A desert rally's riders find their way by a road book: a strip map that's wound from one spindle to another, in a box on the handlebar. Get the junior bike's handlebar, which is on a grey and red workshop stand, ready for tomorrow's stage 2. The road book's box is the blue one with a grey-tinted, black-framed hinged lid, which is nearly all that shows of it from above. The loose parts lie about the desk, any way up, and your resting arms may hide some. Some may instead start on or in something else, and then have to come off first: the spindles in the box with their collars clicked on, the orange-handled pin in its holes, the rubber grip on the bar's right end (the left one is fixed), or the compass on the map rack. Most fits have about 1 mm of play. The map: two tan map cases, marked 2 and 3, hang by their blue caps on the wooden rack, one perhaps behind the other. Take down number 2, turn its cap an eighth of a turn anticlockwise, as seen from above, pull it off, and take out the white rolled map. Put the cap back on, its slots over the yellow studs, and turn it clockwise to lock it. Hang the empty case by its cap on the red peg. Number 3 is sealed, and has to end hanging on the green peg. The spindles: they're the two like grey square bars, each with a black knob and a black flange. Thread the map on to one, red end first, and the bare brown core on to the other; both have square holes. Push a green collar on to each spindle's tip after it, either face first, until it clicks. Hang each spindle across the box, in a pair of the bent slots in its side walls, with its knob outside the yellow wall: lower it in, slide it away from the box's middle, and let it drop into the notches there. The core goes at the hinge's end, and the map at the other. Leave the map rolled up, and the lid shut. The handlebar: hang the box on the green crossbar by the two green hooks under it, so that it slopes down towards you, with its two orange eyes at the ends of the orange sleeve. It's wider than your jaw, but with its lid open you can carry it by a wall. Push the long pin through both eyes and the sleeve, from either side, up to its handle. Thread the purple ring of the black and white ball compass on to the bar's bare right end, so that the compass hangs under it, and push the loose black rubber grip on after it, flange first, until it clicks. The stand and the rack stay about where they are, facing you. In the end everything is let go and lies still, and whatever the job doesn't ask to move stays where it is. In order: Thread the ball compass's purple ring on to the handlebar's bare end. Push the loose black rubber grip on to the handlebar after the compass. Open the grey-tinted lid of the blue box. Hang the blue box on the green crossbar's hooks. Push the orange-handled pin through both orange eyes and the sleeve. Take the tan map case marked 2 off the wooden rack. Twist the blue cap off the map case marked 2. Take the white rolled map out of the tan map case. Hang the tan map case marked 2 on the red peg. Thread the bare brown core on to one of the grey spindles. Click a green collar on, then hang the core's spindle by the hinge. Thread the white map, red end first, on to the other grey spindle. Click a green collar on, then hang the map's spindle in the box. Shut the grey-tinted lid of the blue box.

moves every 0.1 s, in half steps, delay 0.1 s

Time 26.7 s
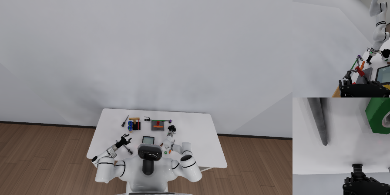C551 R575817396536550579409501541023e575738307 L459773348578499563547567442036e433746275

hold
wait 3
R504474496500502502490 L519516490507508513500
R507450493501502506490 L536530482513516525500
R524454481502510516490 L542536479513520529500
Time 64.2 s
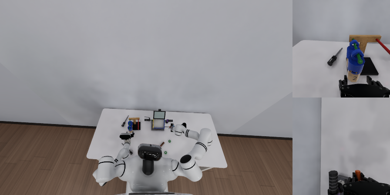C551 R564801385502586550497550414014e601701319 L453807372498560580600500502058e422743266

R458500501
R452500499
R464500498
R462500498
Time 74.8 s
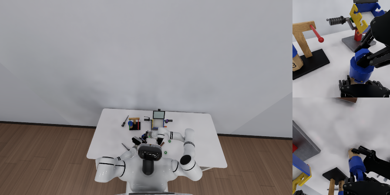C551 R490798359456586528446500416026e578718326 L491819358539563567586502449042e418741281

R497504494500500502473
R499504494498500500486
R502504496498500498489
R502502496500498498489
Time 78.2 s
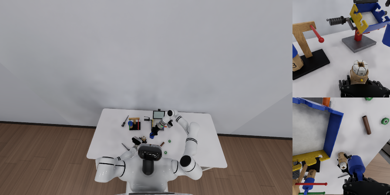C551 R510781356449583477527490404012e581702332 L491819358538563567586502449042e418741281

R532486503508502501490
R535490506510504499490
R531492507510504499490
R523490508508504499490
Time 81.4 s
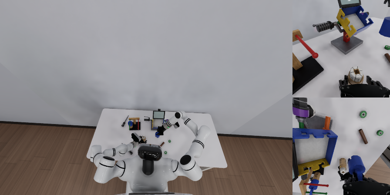C551 R523777356450586487523499403012e595699325 L492813357553568550568500427057e406727300

L497458512499538506500e486414576
L497458510494536505500
L496472515500522504500
L496484519504506502500
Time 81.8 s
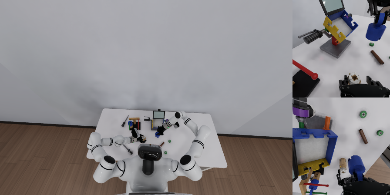C551 R523777356450586487523499403012e595699325 L492806356562571533549499413057e403712315

hold
hold
hold
L500500500500502500500
L498502500502504500500
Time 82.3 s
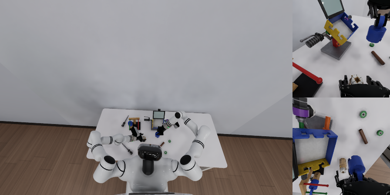C551 R523777356450586487523499403012e595699325 L492805358562571533546500411057e403710317

L498502502502504500460
L498500500500502500460
L500500500500500500460
L500500500500500500472
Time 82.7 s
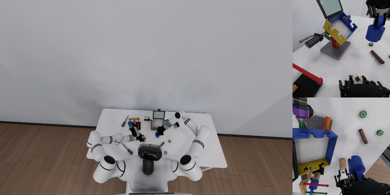C551 R523777356450586487523499403012e595699325 L491805358563571532545501410030e403709317

L502500500500500500472
L502500500500500500472
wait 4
L500476500
L500452500
L496422504
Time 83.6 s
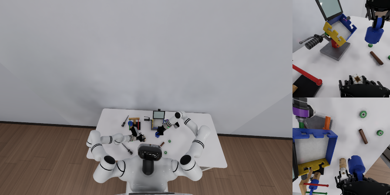C551 R523777356450586487523499403012e595699325 L492803358563571532545500411030e403708317

L494406505
L495396507
L493396507
L500438480504510502490e485446494
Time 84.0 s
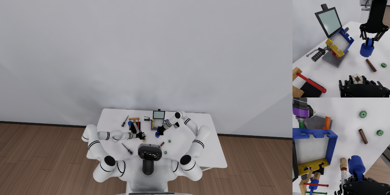C551 R523777356450586487523499403012e595699325 L493786357563571531545500411030e401692321

L507480451506522501490e482492484
L507504437500518500490
L509512439500518500490
L511520434500520502490
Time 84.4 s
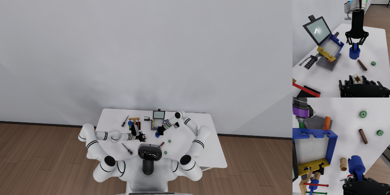C551 R523777356450586487523499403012e595699325 L494778348566570525532503405030e398687320

L512518446500516500490
L513530456500512498490e497538490
L510550459498512500490
L508546463494508499490
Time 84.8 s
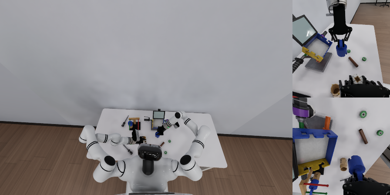C551 R523777356450586487523499403012e595699325 L496782339568571519521505402030e398691319

L509548471496506498490
L507554475496504498490
L507552473496504498490
L506534481
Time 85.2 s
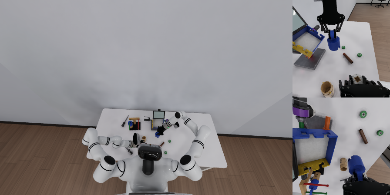C551 R523777356450586487523499403012e595699325 L498793333569571513517502401030e399700318

L503530490498502500490
L501530494
L499526494
L501520494
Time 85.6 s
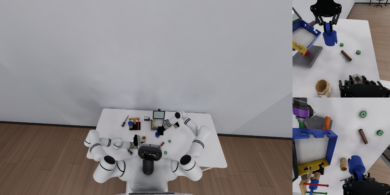C551 R523777356450586487523499403012e595699325 L499800330570571512515501401030e401706317

L500518496
L500516496
L500516496
L500516496
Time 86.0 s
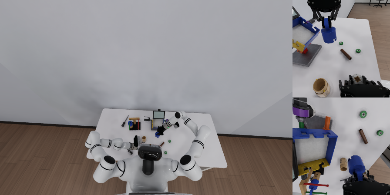C551 R523777356450586487523499403012e595699325 L499803330570571512515501401030e402709316

L500516496
L498510498
L498504498
hold
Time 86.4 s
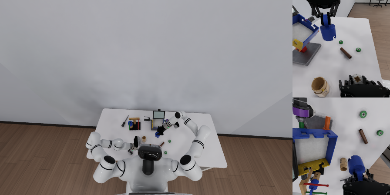C551 R523777356450586487523499403012e595700325 L499805330570571511515501401030e402710315

hold
R472510501502502500490 L498502498498502500514
R444520500 L498502498498502500512
R427522494 L500500502500500500509
R447516496
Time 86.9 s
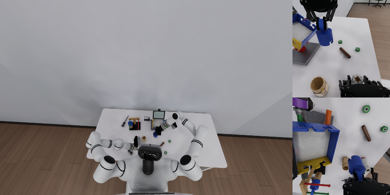C551 R516780357450586489522500402012e592701327 L499806329570571510515500401039e402710315

R447516498502500500490 L482484500500498500519
R440522500 L466468498500498500519
R427522496500500500490 L454464501500496500512
R449516497 L466474502
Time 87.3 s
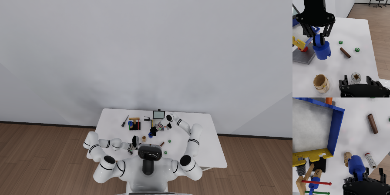C551 R504783357450586490521501402012e584704330 L495802329570571511516500401057e399707313

R449516495502500500490 L459480512502490498500
R440522500 L448476520504482496500
R427524496500500500490 L434480519502478498500
R449518497 L453488511500484498500
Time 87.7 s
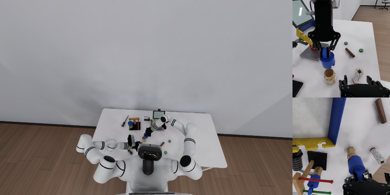C551 R495787358450586491520501402012e577706333 L488797332570569517522501403058e392703307

R477508494 L454490517500478496500
R498502498 L444484526501468494500
L452500521499462494500
L471514515497462494500
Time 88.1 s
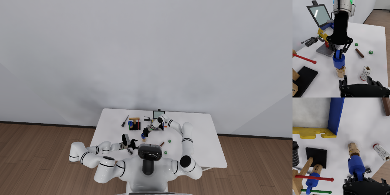C551 R488788357450586491520501402012e571707334 L476793338568566533542502409058e386704292

L502528514497462492500
L518536518499462492500
L532546519499464492500
L536546520499468494500
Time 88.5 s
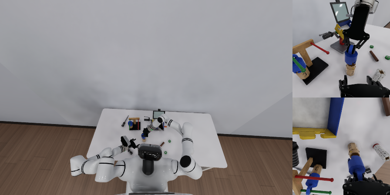C551 R488789357450586491519501402012e571707334 L476798343559563551564501424058e389717275

L536536516500474496500e577580435
L532528513500480496500e573560446
L527526507497482494500
L521522508500486496500
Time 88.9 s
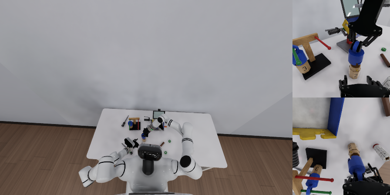C551 R488789357450586491519501402012e571707334 L481805347550562560576501435058e403732264

L519516508500490496500
L515512506500492498500
L513510507500494498500
L511512505500494498500
